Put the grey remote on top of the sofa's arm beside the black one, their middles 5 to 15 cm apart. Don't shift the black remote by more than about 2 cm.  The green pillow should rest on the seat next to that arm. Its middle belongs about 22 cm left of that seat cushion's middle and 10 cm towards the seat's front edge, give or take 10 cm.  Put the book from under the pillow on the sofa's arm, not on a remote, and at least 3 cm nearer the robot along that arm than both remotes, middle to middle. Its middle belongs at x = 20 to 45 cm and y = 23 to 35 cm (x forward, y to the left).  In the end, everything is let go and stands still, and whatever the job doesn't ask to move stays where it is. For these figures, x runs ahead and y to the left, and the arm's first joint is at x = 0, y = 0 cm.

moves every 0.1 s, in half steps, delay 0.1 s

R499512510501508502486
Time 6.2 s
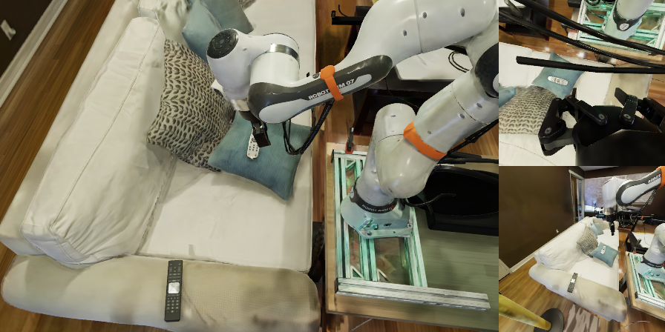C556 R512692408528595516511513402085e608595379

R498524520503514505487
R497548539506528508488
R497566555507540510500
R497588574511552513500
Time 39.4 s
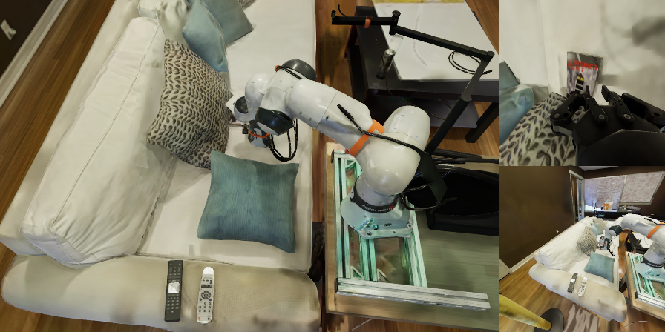C556 R497818527501586550499550414032e527681430

R494516513498518501500
R494516513498518501500
R496518513498520501500
R496518513498520501500
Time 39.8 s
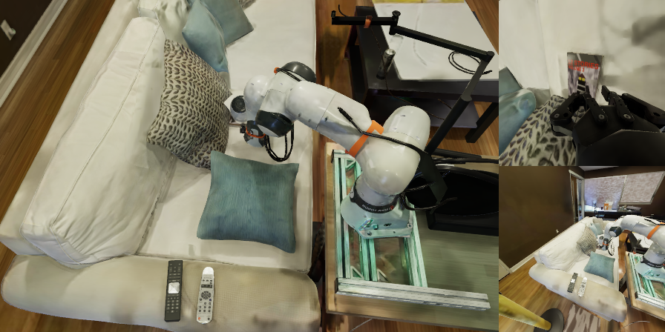C556 R496819529505586550493551414032e527683430

R496520513498516501500
R497524512498514501500
R499524510498512501500
R502526509498510501500
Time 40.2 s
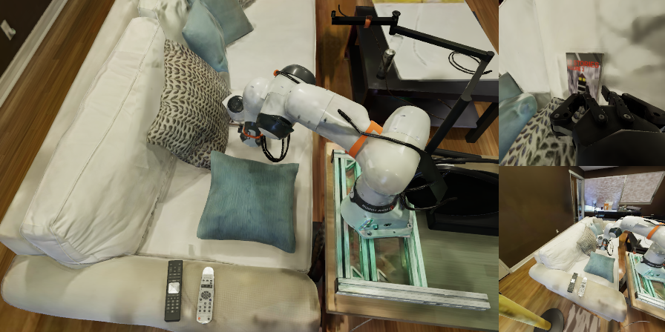C556 R495821530507586550489551415032e527686430

R503526505498508501500
R503524505498508501500
R503524503498508501500
R503524503498508501500
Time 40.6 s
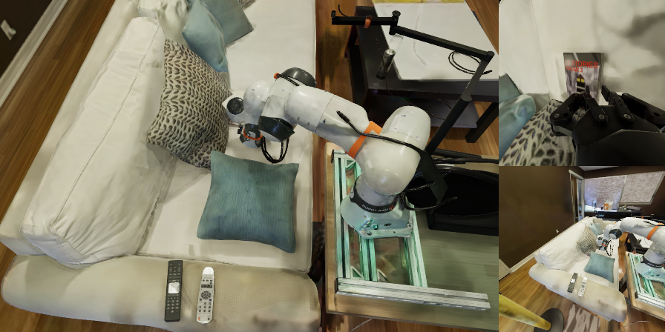C556 R495824531507586550489551415032e528689430

R503522503498506501500
R503522503498506501500
R503522505498506501500
R500500500500500500500
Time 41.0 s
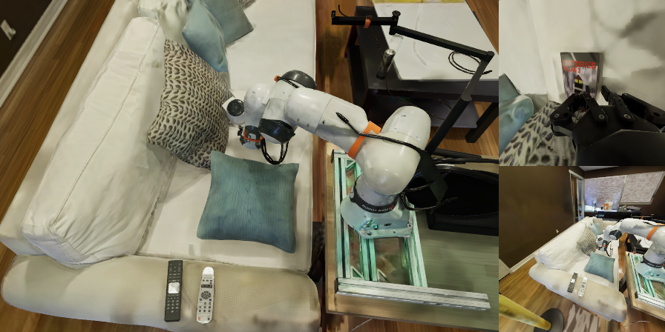C556 R495826531507586550489551415032e529691431

R500500500
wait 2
R503496505
R504492509498504501500
R506490516498506501500
R507486519498508501500
R508484521498506501500
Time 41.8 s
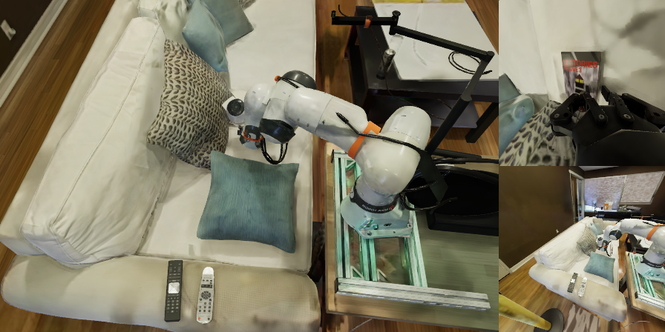C556 R495825532507586551488551415032e529691431

R509482519496506499500
R508482517496506499500
R508480517494504498500
R508476517494504498500
